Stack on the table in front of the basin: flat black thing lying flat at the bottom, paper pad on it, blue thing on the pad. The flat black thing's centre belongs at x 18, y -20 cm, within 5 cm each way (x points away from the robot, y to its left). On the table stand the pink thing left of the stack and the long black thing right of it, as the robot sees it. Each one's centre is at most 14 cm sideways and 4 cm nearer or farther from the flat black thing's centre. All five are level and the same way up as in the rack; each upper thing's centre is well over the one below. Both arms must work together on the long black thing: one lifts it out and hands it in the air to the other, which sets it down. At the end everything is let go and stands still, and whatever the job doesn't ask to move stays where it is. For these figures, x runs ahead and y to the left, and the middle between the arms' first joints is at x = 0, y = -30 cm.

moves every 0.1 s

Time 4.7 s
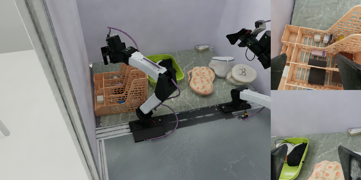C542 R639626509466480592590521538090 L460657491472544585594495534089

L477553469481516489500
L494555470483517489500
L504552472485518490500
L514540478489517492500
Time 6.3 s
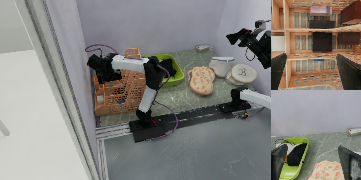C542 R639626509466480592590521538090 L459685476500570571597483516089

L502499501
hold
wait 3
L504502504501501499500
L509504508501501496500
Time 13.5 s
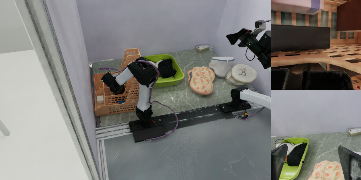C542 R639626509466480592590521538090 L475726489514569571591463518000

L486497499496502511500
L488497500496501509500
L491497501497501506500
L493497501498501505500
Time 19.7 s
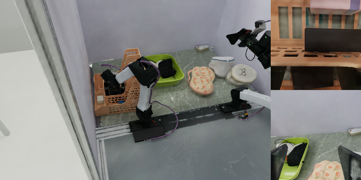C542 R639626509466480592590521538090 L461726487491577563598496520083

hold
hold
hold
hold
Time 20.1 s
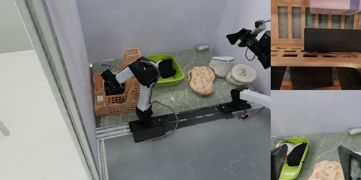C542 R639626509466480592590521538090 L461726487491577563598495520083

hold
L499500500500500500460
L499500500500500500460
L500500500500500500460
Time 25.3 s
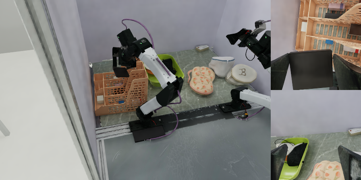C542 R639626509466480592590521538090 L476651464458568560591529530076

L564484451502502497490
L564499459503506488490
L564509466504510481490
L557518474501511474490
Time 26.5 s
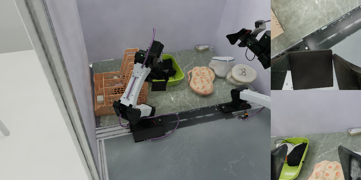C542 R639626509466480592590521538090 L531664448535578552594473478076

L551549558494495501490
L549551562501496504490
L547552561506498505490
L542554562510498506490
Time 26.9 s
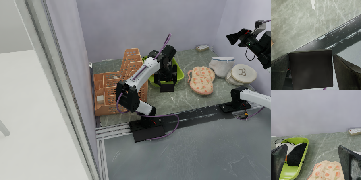C542 R639626509466480592590521538090 L544681462529585545595478480076

L539556562512498507490
L536559560514498507490
L533558558516499506490
L527556552517499506490
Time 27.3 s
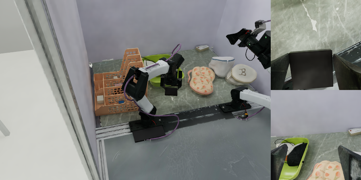C542 R639626509466480592590521538090 L554701476521585549597488479076

L522553547517499505490
L516546538516500504490
L511541531515500503490
L506533523512500502490
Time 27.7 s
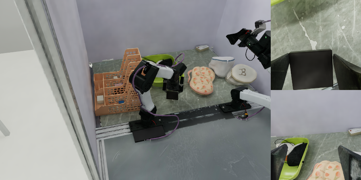C542 R639626509466480592590521538090 L558717484517581556598494479076

L503528517510500502490
L500525512508500502490
L498525508506500502490
L497523505505500503490
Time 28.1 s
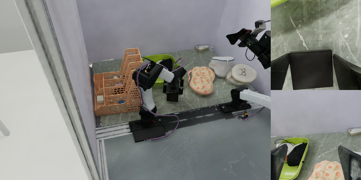C542 R639626509466480592590521538090 L560723487517579559598494479076

L496519504504500503490
L496513503504500503490
L494509502503500503490
L493508501503500504514
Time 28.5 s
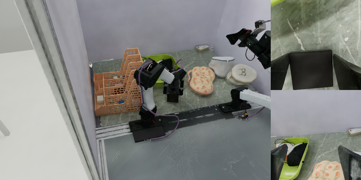C542 R639626509466480592590521538090 L561725488518577561598493479076

L492509499502500504512
L491510499502500505512
L491510498501501505500
L491509498501501505500
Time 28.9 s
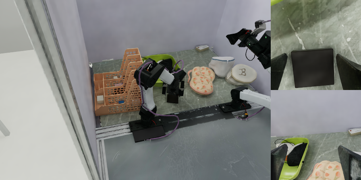C542 R639626509466480592590521538090 L559726488517577562598495479088

L494506499500501503500
L497502500
hold
hold
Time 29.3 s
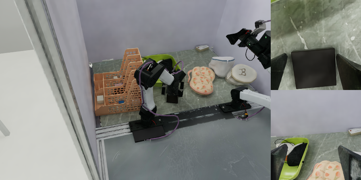C542 R639626509466480592590521538090 L559727488516577562598497478088

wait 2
L501496499
L503492499
L503479499
L503467499
L499448500500498500500
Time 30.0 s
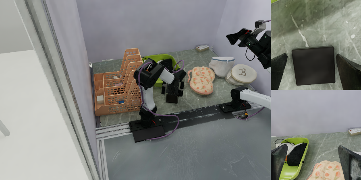C542 R639626509466480592590521538090 L558724487515578561598498478088

L493436499500496499500
L480430490498495502500
L467431482496494505500
L455433474493494509489
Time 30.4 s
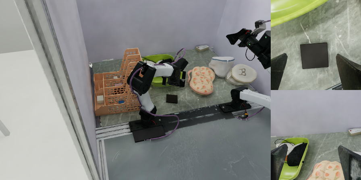C542 R639626509466480592590521538090 L557703487515576564598498479087

L447435471492494512489
L441437471492495515479
L438438470492496517486
L435438472493498519476
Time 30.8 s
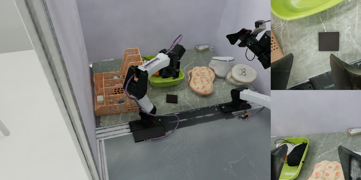C542 R639626509466480592590521538090 L544681483505578562599506484063

L433438474493499519485
L429441476494499520473
L426445478494498520483
L422455479494496519470
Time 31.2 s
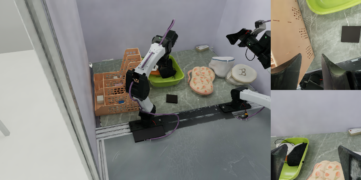C542 R639626509466480592590521538090 L526661480492578562598519489032

L420463480494494518481
L420477481493493516470
L425486483492493514482
L430501486488495511491
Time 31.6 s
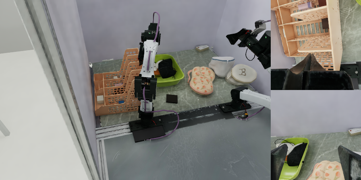C542 R639626509466480592590521538090 L499655477469578554594535504000

L434509491487497509500
L437523498485499505500
L439535505485501501500
L442545511486503498500
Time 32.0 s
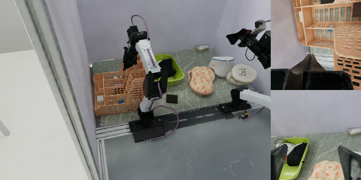C542 R639626509466480592590521538090 L476663472459585534591541508000

L443547514490504496500
L445549515494505495500
L445550516497505495500
L447552515500505495500
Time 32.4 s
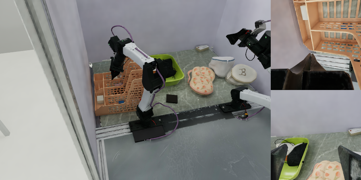C542 R639626509466480592590521538090 L458681472464591521593536504000

L448553516502506495500
L452549514504506496500
L455544514505506497500
L463535513506506499500
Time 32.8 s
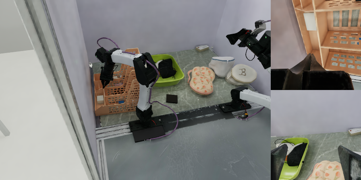C542 R639626509466480592590521538090 L443698473469593518595531502000

L469528513506505500500
L478519511506504500500
L485512510506503499500
L493506508505503499500
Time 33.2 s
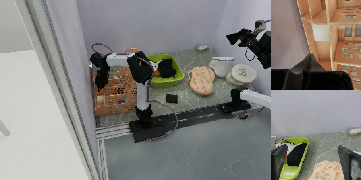C542 R639626509466480592590521538090 L436704474469593521595532500000

L498502506505502498500
L501501504504502498500
L503501503504501497500
L503501502503501497500
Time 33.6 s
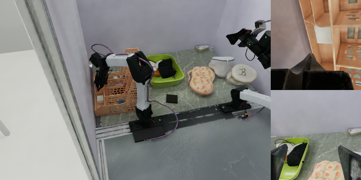C542 R639626509466480592590521538090 L435705475468592522594533499000

L504502502503500497500
L504501502503500497500
L503501501502500498500
L502500501
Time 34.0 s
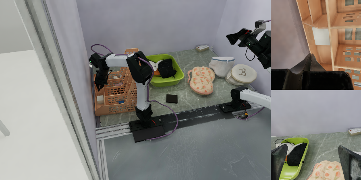C542 R639626509466480592590521538090 L436705475470592525595531499000

hold
hold
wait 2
L500502499
L500504499
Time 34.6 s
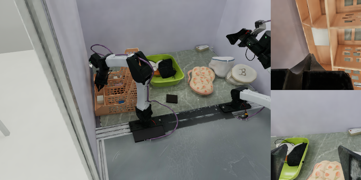C542 R639626509466480592590521538090 L436706475471592525595530499000

L500512499
L498517500501499500500
L497523500
L495526501501498500500
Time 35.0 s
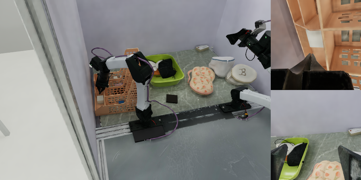C542 R639626509466480592590521538090 L437711474472593524596529499000

L494525503
L493524504
L493518504
L494514504503498501500
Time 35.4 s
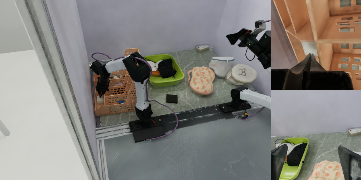C542 R639626509466480592590521538090 L437718474473593524596528499000

L494511503502498501500
L495510503
L496509503
L497509502
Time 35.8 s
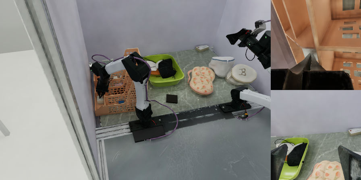C542 R639626509466480592590521538090 L436720475472593525596529500000

L498507501
L499506500
L500506500
L501505500
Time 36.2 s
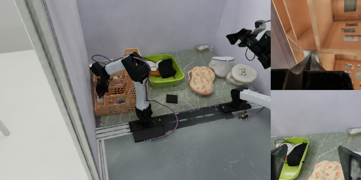C542 R639626509466480592590521538090 L436720475471592525595530501000

L501505500
L501505499
L502504499
L502503499
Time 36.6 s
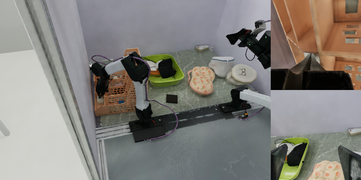C542 R639626509466480592590521538090 L435721475471592525595530502000

L502503499
L502503499
L502503499
L502503498
L502503499
L502503499
L502503499
L502503499
L501503499
L500503500500501499500
L497502501501501499500
L495502503
L493502506503501499500
L491502508505500500500
L490502510506500500500
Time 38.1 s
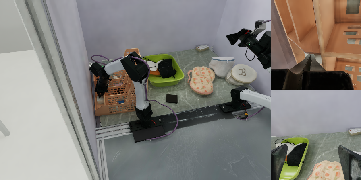C542 R639626509466480592590521538090 L435721475471592526596529503000

L489502512507500501500
L489502513507500502500
L489502513507501502500
L490502513506501502500
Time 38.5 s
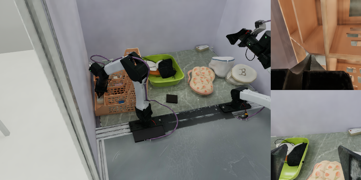C542 R639626509466480592590521538090 L434721476470592527595530505000

L491502512506502501500
L492502511505502501500
L493502511505502501500
L493502511505502501500
L493502511505502501500
L493502511505502501500
L493502511505502501500
L493502511505502501500
L493502511505502501500
L493502511505502501500
L493502511505502501500
L493502511505502501500
L493501511505502501500
L493501511505502501500
L493501511505502501500
L493500511505502501500
L493500511505502501500
L493500511505502501500
L493500511505502501500
L493499511505502501500
L493500511505502501500
L493500511505502501500
L493500511505502501500
L493499511505502501500
L493499511505502501500
L493500511505502501500
L493499511505502501500
L493499511505502501500
L493500511505502501500
L493500511505502501500
L493499511505502501500
L493499511505502501500
L493500511505502501500
L493500511505502501500
L493500511505502501500
L493499511505502501500
L493498511505502501500
L493497511505502501500
L493497511505502501500
L493497511505502501500
L493496511505503501500
L494496511505503501500
L494495511505503501500
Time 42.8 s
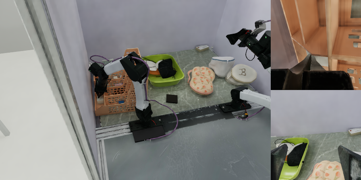C542 R639626509466480592590521538090 L433721476470591527595529506000

L494495510504503501500
L494495510504503501500
L494495510504503501500
L494495510504503501500
L494495510504502501500
L494495510504502501500
L495495510504503501500
L495495510504503501500
L495495509504503501500
L495495510504503501500
L495495509504502501500
L495495509504503501500
L495495509504503501500
L495495510504503501500
L495495510504503501500
L495494507503502501500
L495493505502502502500
L497492502501503501500
L498490498499503501500
L500491493498503501500
L501492488497504501500
L502492486496504501500
L502493483495504501500
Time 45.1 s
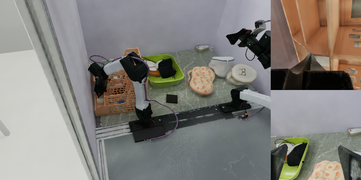C542 R639626509466480592590521538090 L433721476471591528596529504000

L503494483495504501500
L504494483495503501500
L504494484496502501500
L504494486496502501500
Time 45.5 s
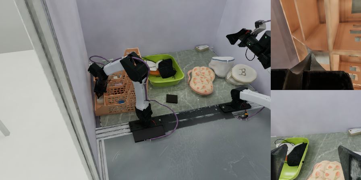C542 R639626509466480592590521538090 L433721475471592528596530502000

L503494487496502501500
L503494488496501501500
L503493488496501501500
L503494488496501501500
